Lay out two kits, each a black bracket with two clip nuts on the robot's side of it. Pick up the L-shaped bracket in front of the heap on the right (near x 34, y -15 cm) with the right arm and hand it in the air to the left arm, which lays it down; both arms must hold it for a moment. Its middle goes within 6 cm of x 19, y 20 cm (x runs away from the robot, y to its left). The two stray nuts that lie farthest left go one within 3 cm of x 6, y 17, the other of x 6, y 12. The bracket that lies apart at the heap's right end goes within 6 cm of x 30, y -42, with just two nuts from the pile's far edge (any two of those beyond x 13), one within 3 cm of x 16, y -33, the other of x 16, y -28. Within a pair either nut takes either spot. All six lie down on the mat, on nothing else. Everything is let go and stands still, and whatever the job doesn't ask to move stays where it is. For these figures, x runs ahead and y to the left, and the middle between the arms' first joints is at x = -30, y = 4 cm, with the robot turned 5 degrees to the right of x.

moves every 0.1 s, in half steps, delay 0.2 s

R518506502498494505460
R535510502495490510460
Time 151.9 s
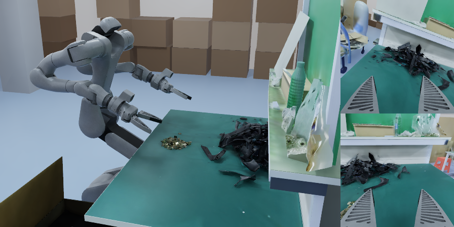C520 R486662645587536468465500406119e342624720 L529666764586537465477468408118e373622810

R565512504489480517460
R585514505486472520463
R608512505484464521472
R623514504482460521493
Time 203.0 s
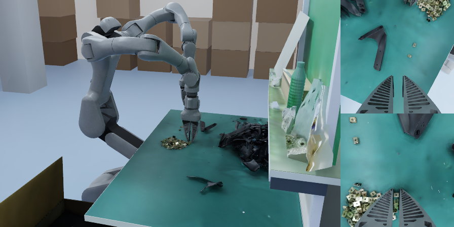C520 R528703696500600500595500468013e475581650 L527678763501600499401501483024e504539818

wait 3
R503484501
R503470503
R499454492500504500500
R495446476500508500500
R486460428500516500500
R477476391500522500500
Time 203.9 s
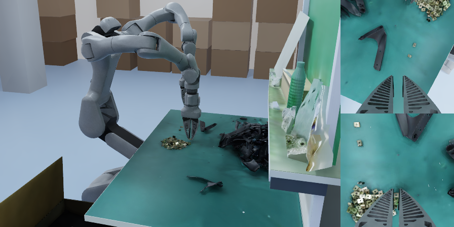C520 R528697695500600500594500466013e473578646 L527678763501600499401501483024e504539818

R469490364500526500500
R468494362500528500500
R468496362500528500500
R473496363500528500500
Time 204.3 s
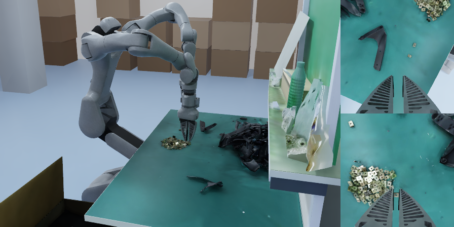C520 R522695671499600500587501451013e463575634 L527678763501600499401501483024e504539818

R472496365502528499500e421510437
R472496365501528497500e422514444
R464502368502528499500
R467506369502526499500
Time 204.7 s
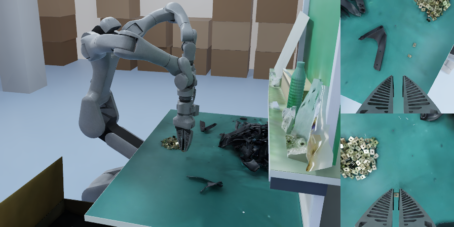C520 R516695644500600499577500436013e450575622 L527678763501600499401501483024e504539818

R483512402502518499500
R488520434502512499500
R494524466500506500500e486526492
R493528481e492526496
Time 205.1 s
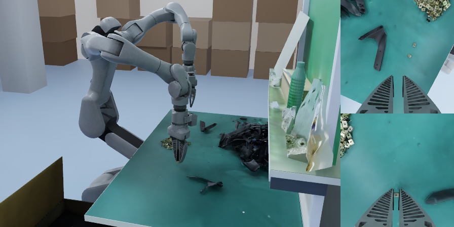C520 R512698624500600500568500427013e440578616 L527678763501600499401501483024e504539818

R489524493
R493516494
R499508496
R499504496
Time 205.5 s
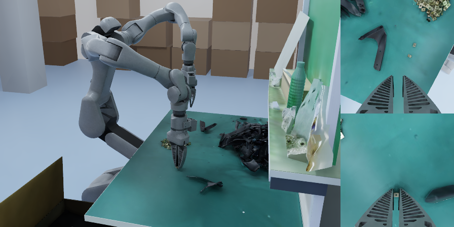C520 R511702622500600500567500426013e439581616 L527678763501600499401501483024e504539818

hold
hold
hold
hold
hold
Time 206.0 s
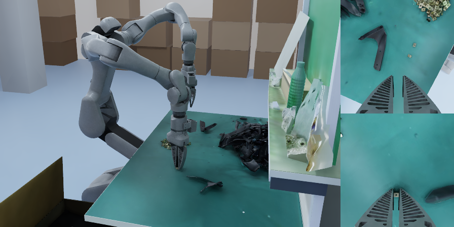C520 R511702621500600500567500426013e439581616 L527678763501600499401501483024e504539818

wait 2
R500494500500500500514
R500488500500500500507
R503474501
R503464503500502500500
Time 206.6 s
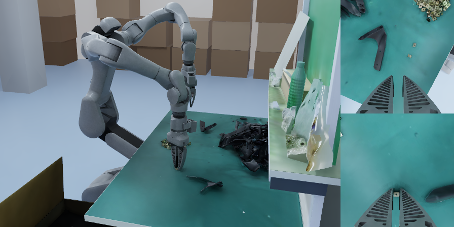C520 R511702621499600500567500426021e439581616 L527678763501600499401501483024e504539818

R514460531499508498500
R522460560499514498500
R529470591500518500500
R528486609499522503500
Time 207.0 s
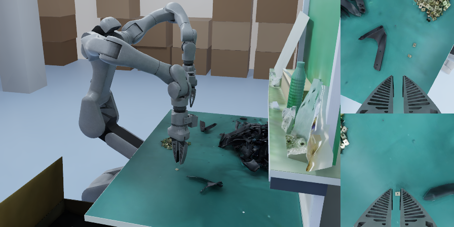C520 R514694627501600500563500422020e442580617 L527678763501600499401501483024e504539818

R524498611500522504500
R520506606500522504500
R526506610500522504500
R530506615498522505500e570496562
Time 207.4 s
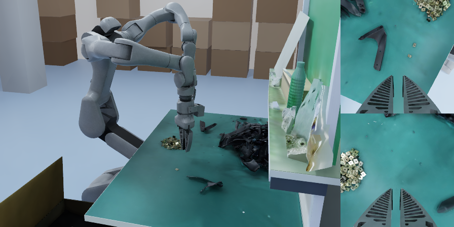C520 R521691649502600501549500413020e454582625 L527678763501600499401501483024e504539818

R539506624498524501500e571478570
R558498628497524497500
R551500609497520497500
R540506590497516497500
